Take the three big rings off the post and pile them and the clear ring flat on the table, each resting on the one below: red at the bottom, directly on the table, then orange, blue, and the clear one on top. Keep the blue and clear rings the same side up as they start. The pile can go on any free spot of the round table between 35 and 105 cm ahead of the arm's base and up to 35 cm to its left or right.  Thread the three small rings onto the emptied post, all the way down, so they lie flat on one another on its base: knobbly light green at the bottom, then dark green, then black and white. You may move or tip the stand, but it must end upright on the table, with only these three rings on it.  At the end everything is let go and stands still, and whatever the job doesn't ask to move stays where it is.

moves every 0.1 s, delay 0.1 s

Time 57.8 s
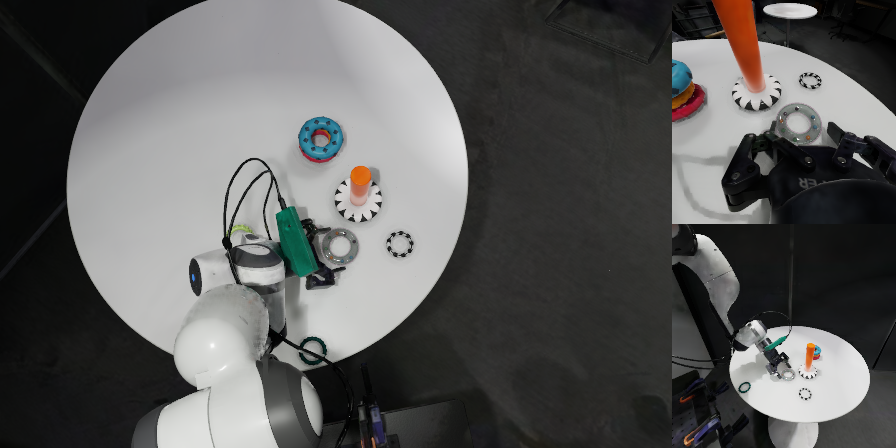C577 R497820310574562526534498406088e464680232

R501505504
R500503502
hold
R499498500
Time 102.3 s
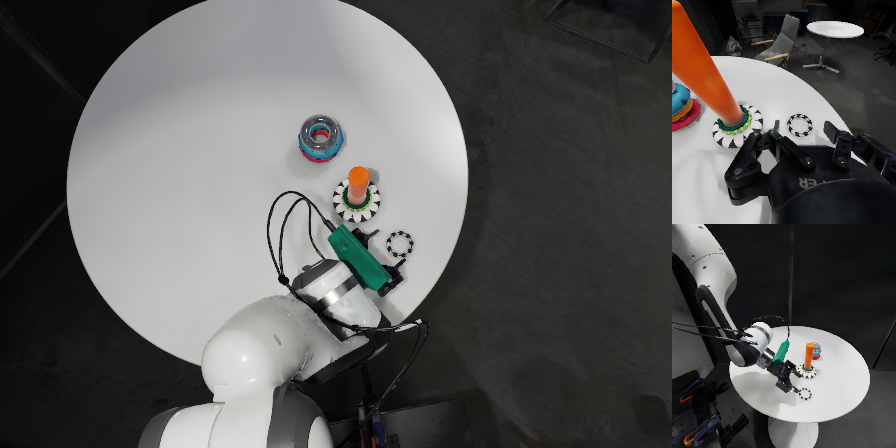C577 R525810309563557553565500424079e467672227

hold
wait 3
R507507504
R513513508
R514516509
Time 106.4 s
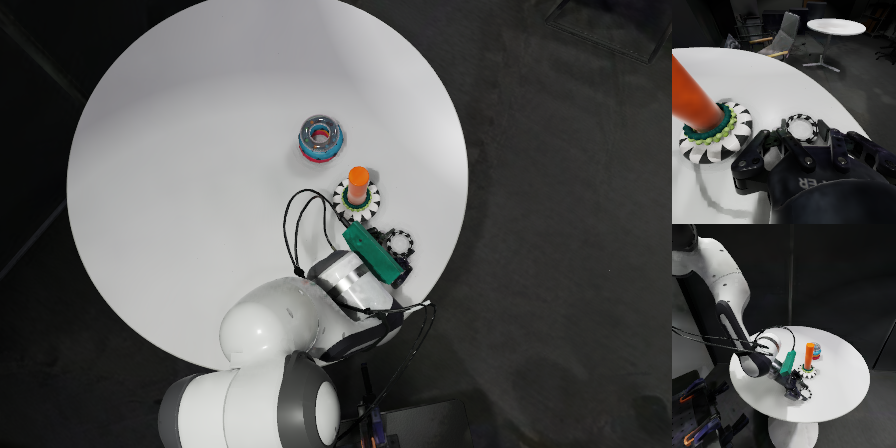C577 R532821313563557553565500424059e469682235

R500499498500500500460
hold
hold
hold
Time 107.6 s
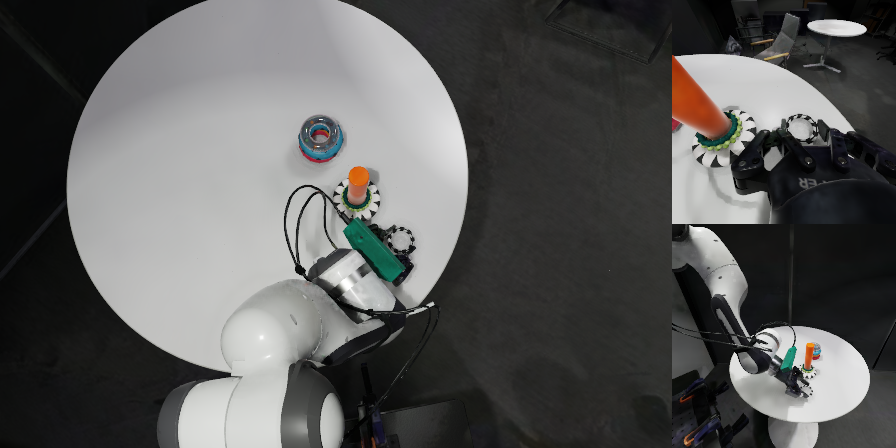C577 R532813315562558553565500424059e471677231

R483403513494500505490
R479404514494500506490
R476408514493500507490
R471416520492499508490
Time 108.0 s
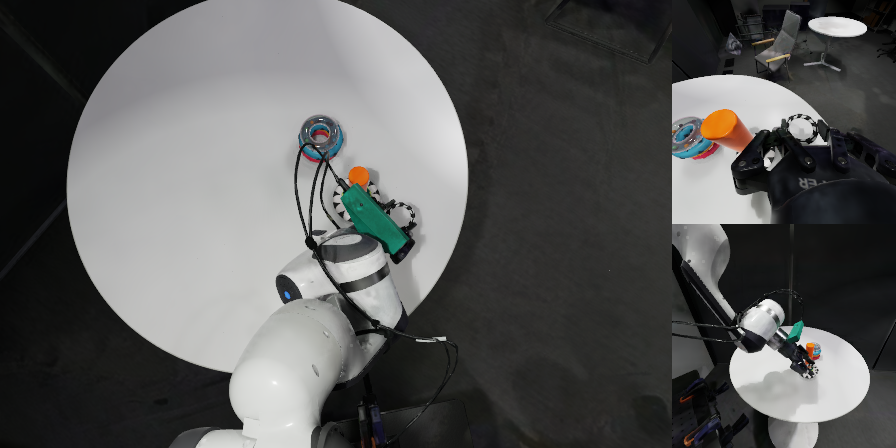C577 R528785322560562551564501423059e477661218

R467423526490499509490
R462455535490499508490
R458485543491499506490
R466514539492499504490
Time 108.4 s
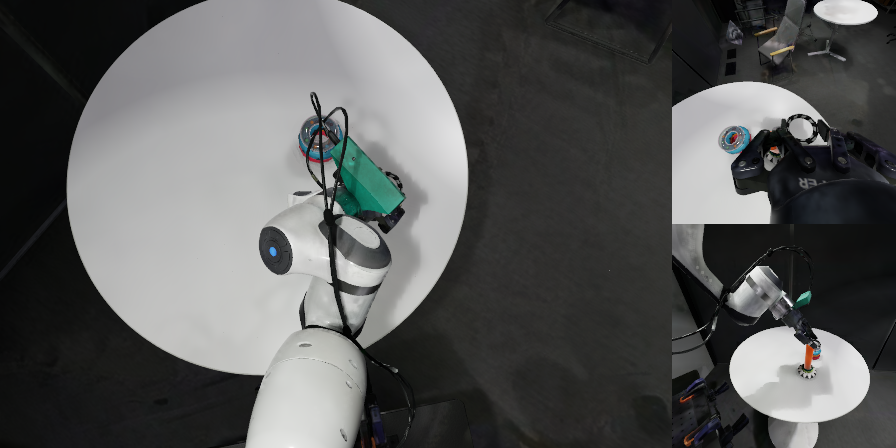C577 R517761332551572547565503424059e482653207

R475533534493500501490
R488534525495501499490
R496527518496501498490
R499517514497501499490
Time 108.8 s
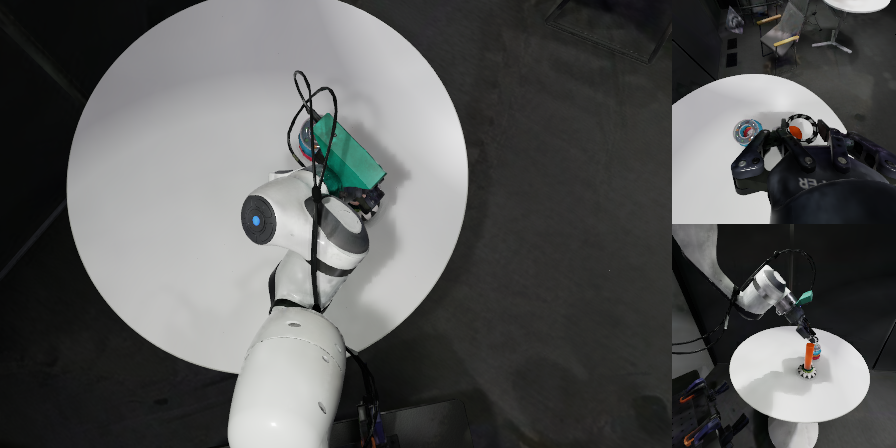C577 R511766338549575544565502424059e480656211

R499510511
R499506509
R498507508
R497507507
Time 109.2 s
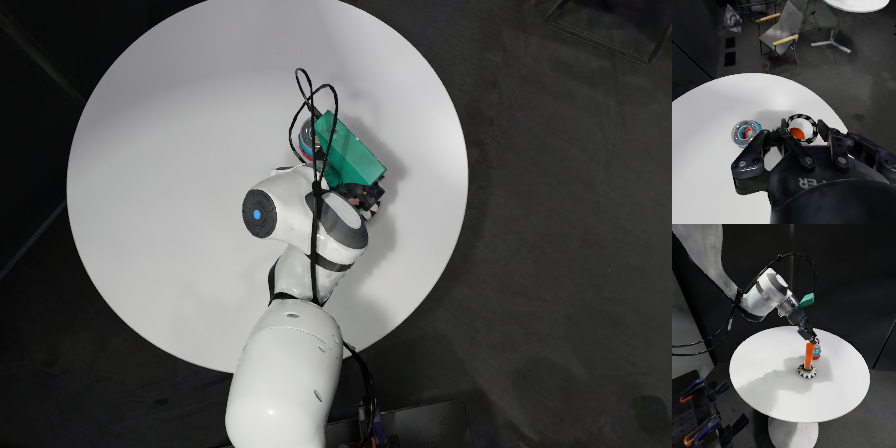C577 R512767339549576543565501424059e479658214

R498507505
R500505503
R501502501
hold
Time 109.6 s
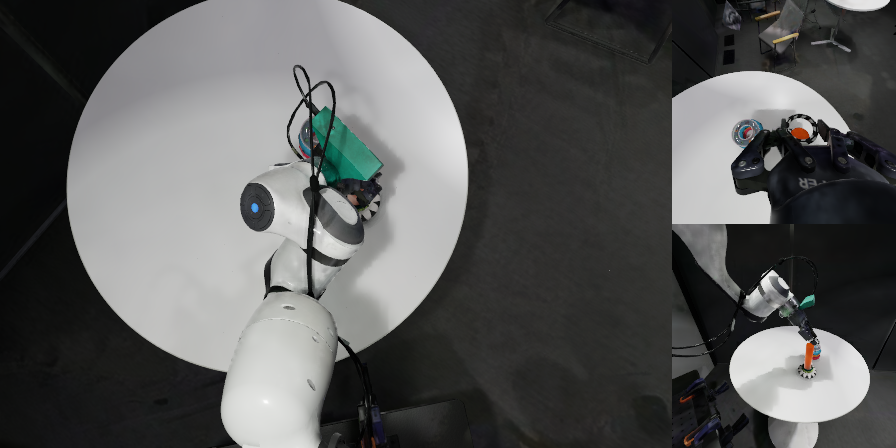C577 R511770341550576542565500424059e478659216

R501497498
R501497498
R500498498
R500498497
R500498497
R499498497
R499498497
R499498497
R500499497
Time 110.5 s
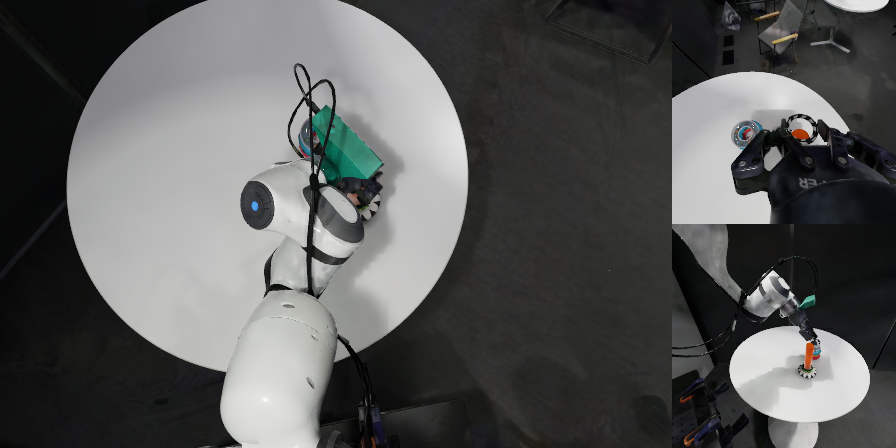C577 R511769341550576542565500424058e478659216

R500500497
R499501497
R499501497
R499501498
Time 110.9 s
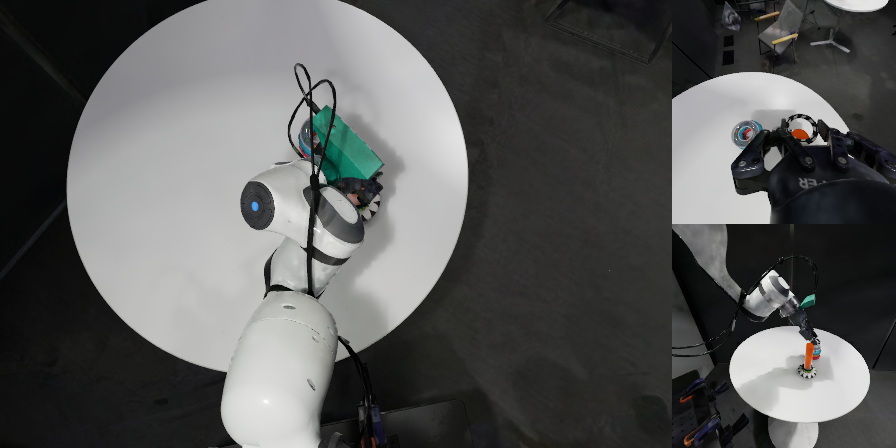C577 R511769341550576542564500424058e478659216

hold
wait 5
R498504500
R497508499
R496511497
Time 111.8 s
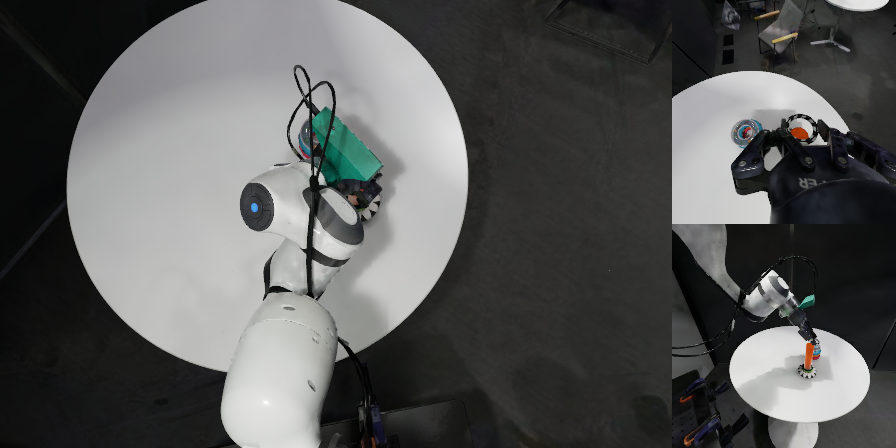C577 R511769340550576542565500424058e478659216

R495513497
R495513498
R495512499
R495512499
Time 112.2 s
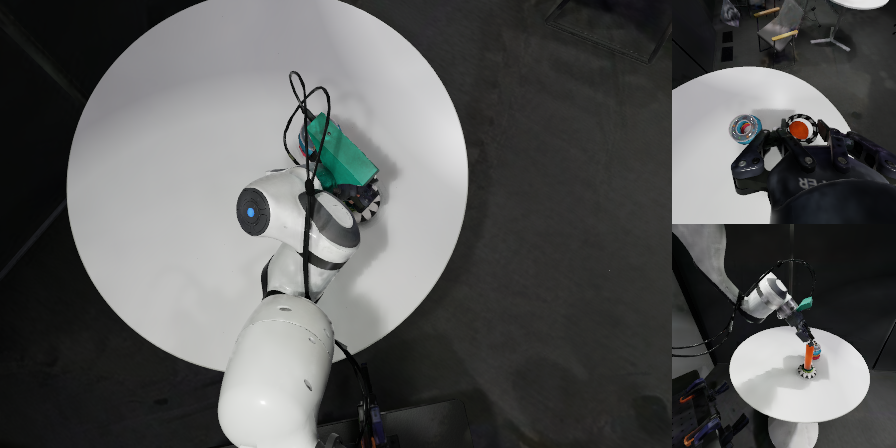C577 R509772338549577541565499424058e477659216

R496512500
R498514501
R500516503
R501518505505500497490
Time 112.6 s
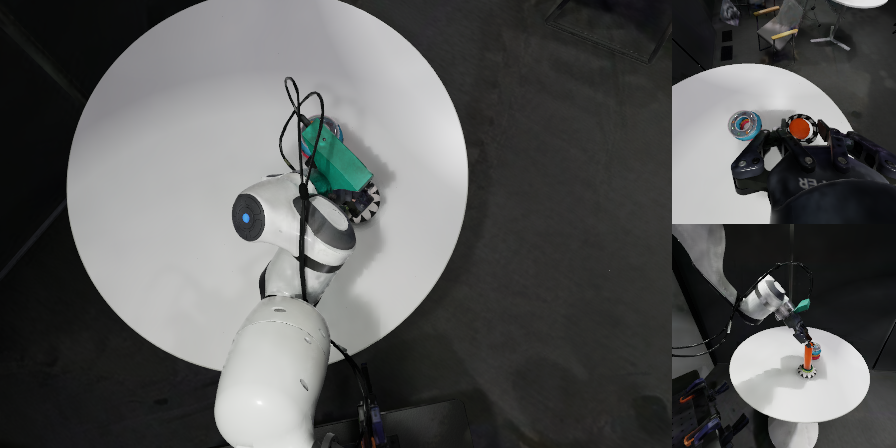C577 R507774336550577541565498424058e476659216

R502519507507500495490
R502521508509500492490
R502523509511500490490
R502525509512500490490
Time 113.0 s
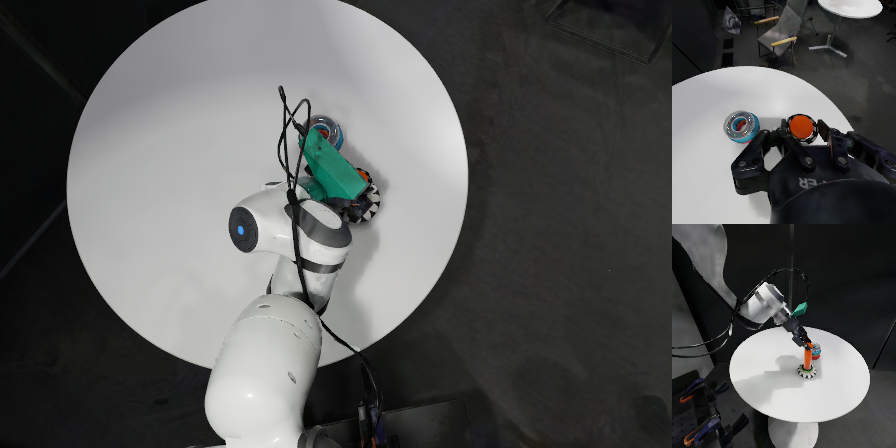C577 R508778336555570545565498424058e472662218

R501527510512500490490
R501530511510499492490
R501531512509499493490
R502537514506499495490
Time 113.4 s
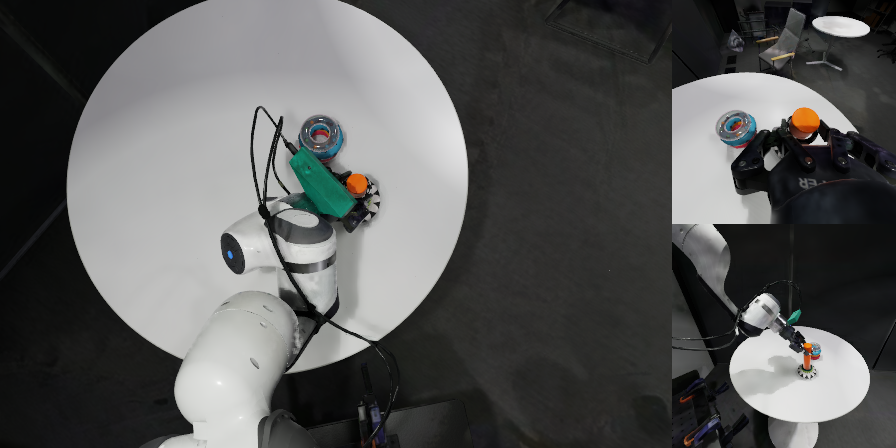C577 R508785335561562550564498423058e465667220

R503540515505499497490
R503533515504499498490
R501532515503499500490
R500530514
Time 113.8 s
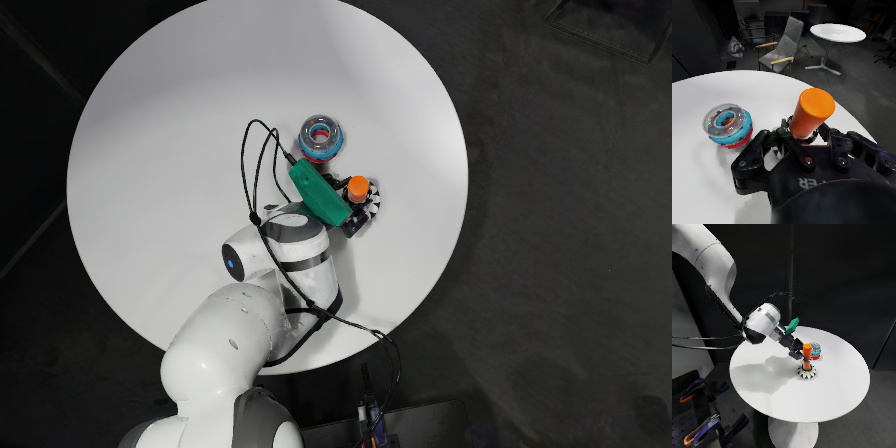C577 R508794335563558551564498423058e459674225

R499529513502498501490
R499526512
R499524512
R499522511
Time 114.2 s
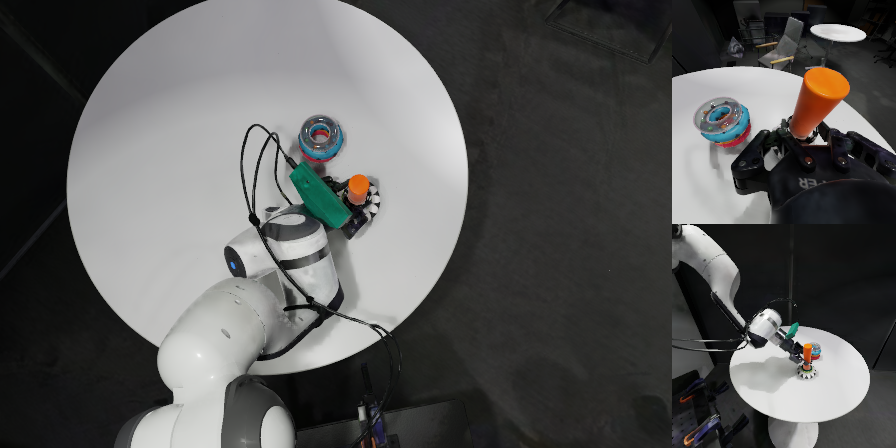C577 R508801336564557551564498423058e457679228

R499520511
R500520510
R500518510
R500519510
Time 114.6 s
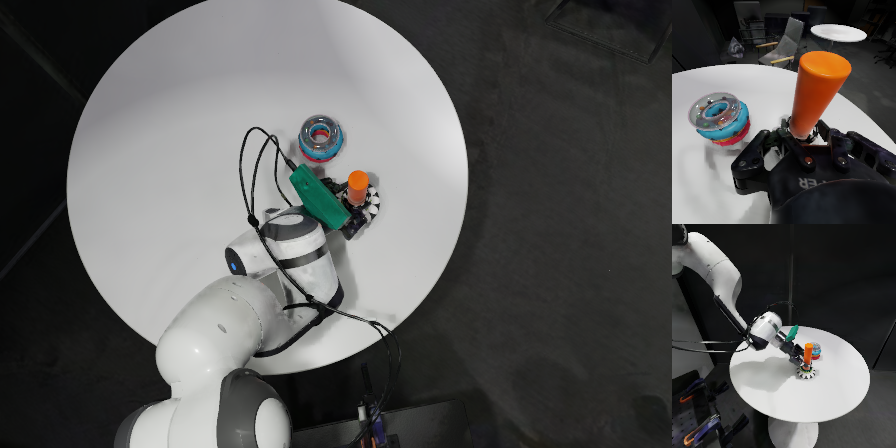C577 R508803336564557552564498423058e456681229

R500519510
R500517510
R500514510
R500511510
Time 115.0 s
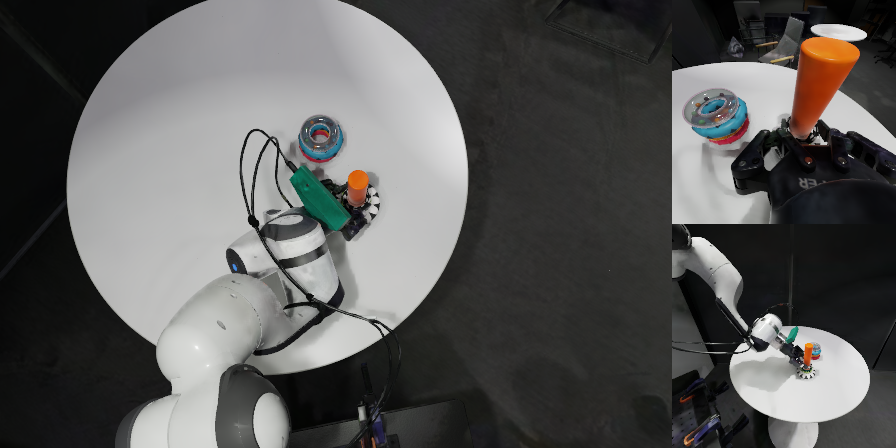C577 R508806336564557551564498423058e455683230

R500510509
R500508508
R500506505
R499503503
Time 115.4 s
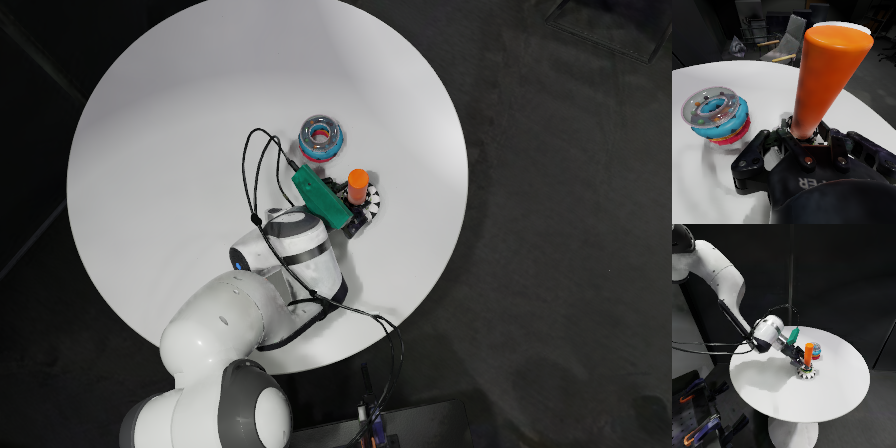C577 R508808338563558553565500424058e456685231

R499501502
hold
hold
R500498499
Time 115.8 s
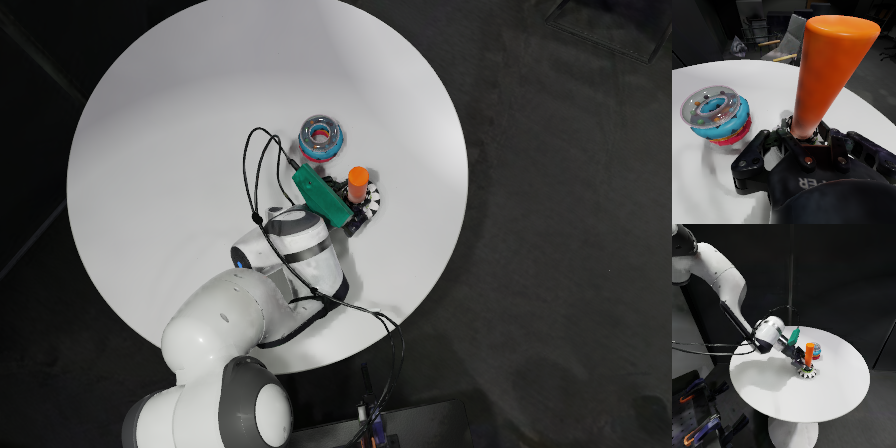C577 R508809339562558553565500424058e456686232

R500499498
R500499498
R500499498
R500499498
R500499498
R500499498
R500499498500500500530
R500499498500500500530
R500499498500500500530
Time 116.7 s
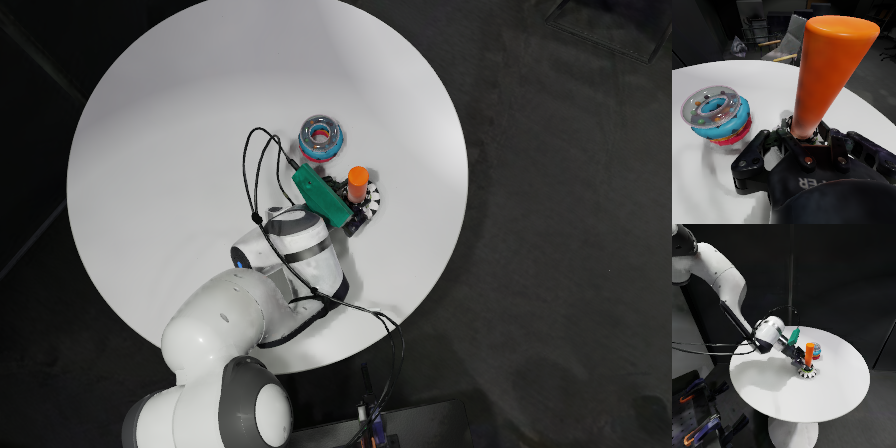C577 R508809339562558553565500424066e456686232

R500499498500500500522
R500499498500500500514
R500499498500500500505
R500499498
